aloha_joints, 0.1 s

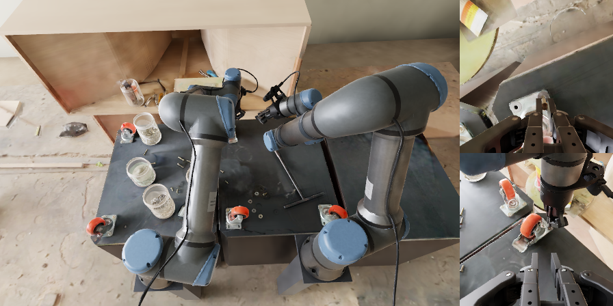R joints -71 -115 -124 7 111 -24, 597 -118 225, 44 52 -73, 76 -65 -1, 18. L joints -101 -148 -67 -54 90 10, 738 -5 44, 0 0 -100, -38 -92 -1, 9. Camera -184 28 1089, 56 0 -83, -4 -100 -2
[-1.767, -2.584, -1.171, -0.950, 1.577, 0.177, 0.10, -1.236, -2.014, -2.157, 0.131, 1.929, -0.426, 0.20]

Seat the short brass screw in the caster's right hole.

[-1.767, -2.594, -1.169, -0.946, 1.576, 0.177, 0.00, -1.236, -2.014, -2.157, 0.131, 1.929, -0.426, 0.19]
